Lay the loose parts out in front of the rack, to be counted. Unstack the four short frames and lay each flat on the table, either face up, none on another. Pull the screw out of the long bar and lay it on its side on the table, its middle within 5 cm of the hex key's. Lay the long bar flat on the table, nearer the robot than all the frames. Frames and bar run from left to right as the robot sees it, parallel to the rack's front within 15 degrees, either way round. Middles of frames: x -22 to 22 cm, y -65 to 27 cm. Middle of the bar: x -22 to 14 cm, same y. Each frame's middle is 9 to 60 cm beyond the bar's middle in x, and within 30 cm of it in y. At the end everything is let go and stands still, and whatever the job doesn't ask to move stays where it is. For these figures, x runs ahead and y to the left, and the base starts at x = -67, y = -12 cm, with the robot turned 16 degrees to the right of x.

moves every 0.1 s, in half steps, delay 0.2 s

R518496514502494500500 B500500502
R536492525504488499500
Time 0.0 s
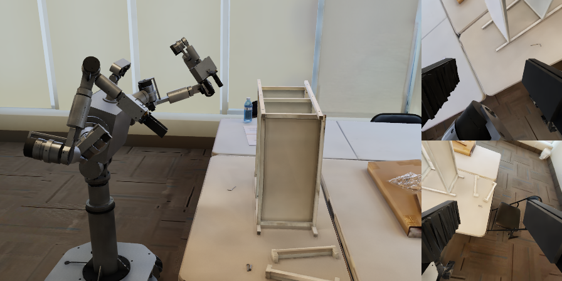C520 R460615582576564491507477403072e388618544 L507634816556583492446529421072e488631849 E500531

R558488540506480499495
R576484554508474499495
R587482561510470499494
R594484566510466499495
R596484568510466501494
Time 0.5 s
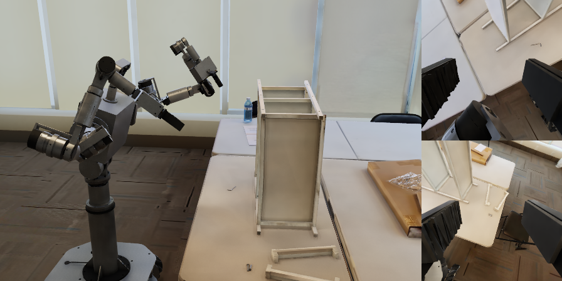C520 R475611593578562509524483404067e391614545 L507634817556583492446529421072e488631850 E500531

R596486566510468501495
R594488566510468501494
R596486566510468499494
R598488567510468501493
R596486568510466501495
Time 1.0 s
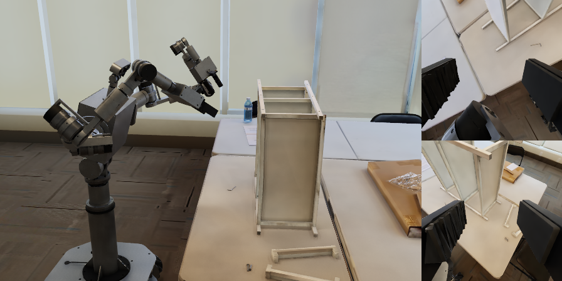C520 R501604612571558541554493416057e400604551 L507634816556583492446529421072e488631850 E500531

R594490566510468501494
R594492566510470501495
R574494552506478499500
R556500539504484499500
R527502523502490500500
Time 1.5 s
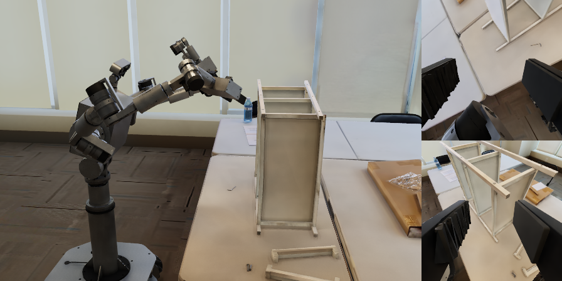C520 R526599631554551567578500437049e423595567 L507634817556583492446529421072e487631850 E500531

R509506507e517510506
Re506508499
hold
hold
B505498505
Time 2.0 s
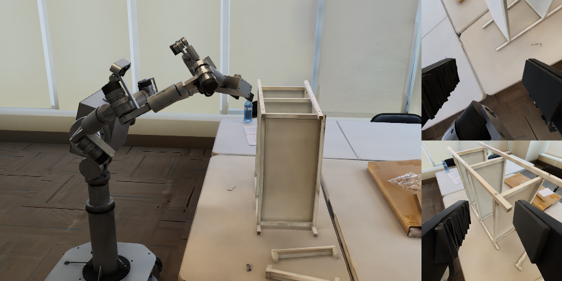C520 R530598634551549570581500441049e431596572 L506634817556583493446529421072e487631850 E500531

B510496511
B514495516
B517494518
B518494519
B518494520
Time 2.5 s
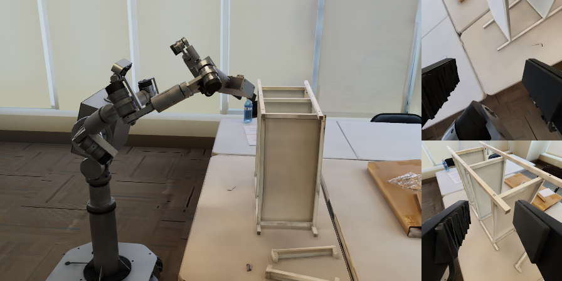C520 R534598636550549571582501442049e436596572 L507634819556583494447529420072e487631851 E500531

B517493520
B517493520
B517493520
B518493519
B518494519
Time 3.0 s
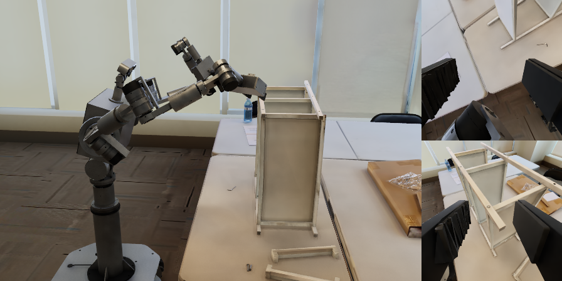C520 R544598641547549573584500446049e449596574 L508634823556583496451529418072e487631855 E500531

B518494520
B518494520
B517493520
B517493520
B517493520
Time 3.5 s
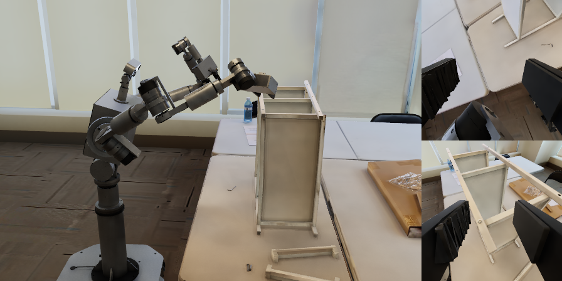C520 R554598648543549576587500450049e462596576 L509634828556583499455529415072e486631858 E500531

B517493520
B518493520
B518493520
B518494520
B518494520
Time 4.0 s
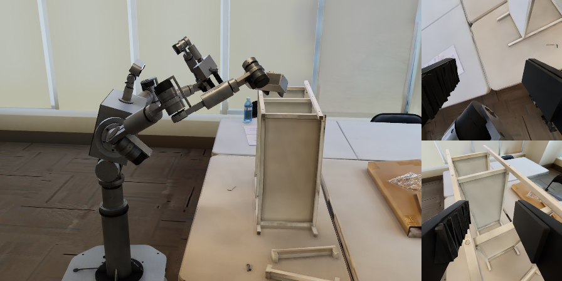C520 R562598654540549577589500454049e473596578 L509634832556583501459529414072e485631861 E500531

B517494519
B517493519
B517493520
B517493520
B518493520
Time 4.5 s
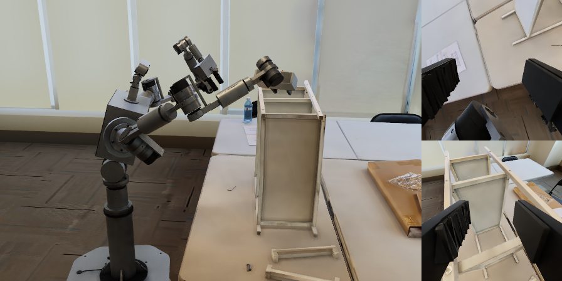C520 R571598661536549579591500458049e486596581 L510634836556583504463529412072e484631865 E500531

B518493520
B518493520
B517493520
B517493520
B517494520
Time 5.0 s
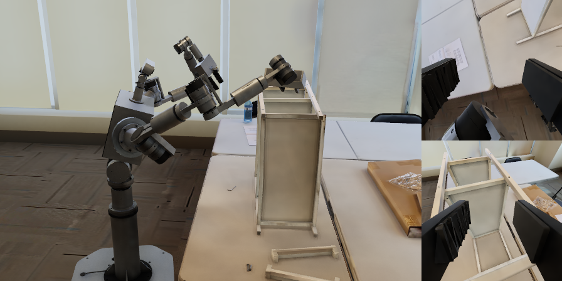C520 R580598670532549581593500463049e499596585 L510634842556583507468529410072e483631868 E500531

B517494520
B518494520
B518493520
B518493520
B517493519
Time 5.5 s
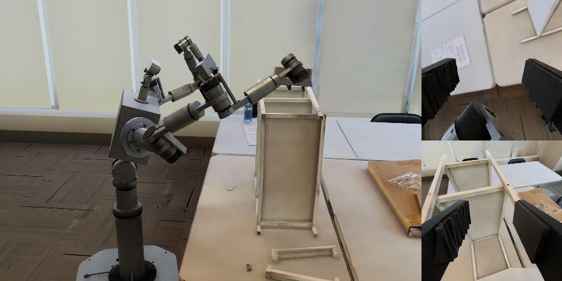C520 R588598678528549582595500468049e512596590 L510634846555583510472529408072e482631872 E500531

B517493519
B517493520
B517493520
B517493520
B517493520
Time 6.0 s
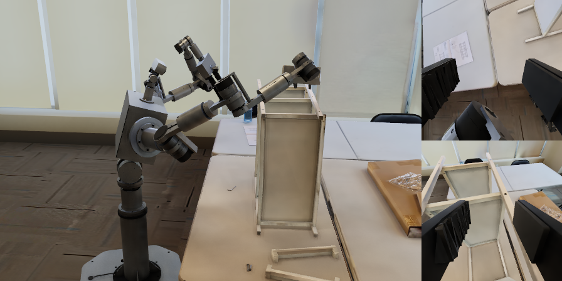C520 R595598686524549583596500472049e522596594 L510634850555583512476529407072e480631875 E500531

B517494520
B518494520
B518494520
B518494520
B518494520
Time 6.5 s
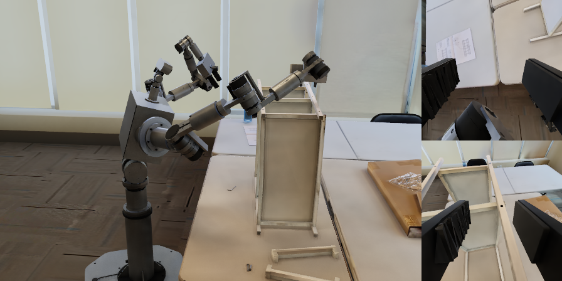C520 R603598695520549585597500477049e535596600 L509634855554583515481529406072e478631878 E500531

B518494520
B518494520
B518494519
B518494519
B517494520
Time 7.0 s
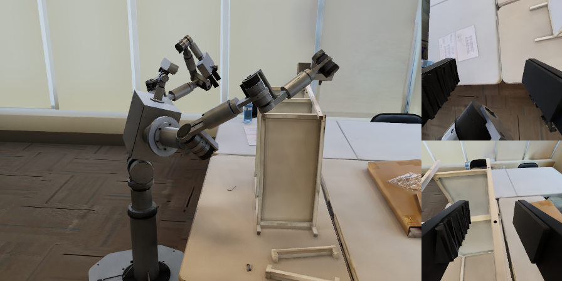C520 R609598704516549585598500481049e546596605 L508634859553583517485529406072e477631881 E500531

B517495520
B513496514
B508498509
hold
hold
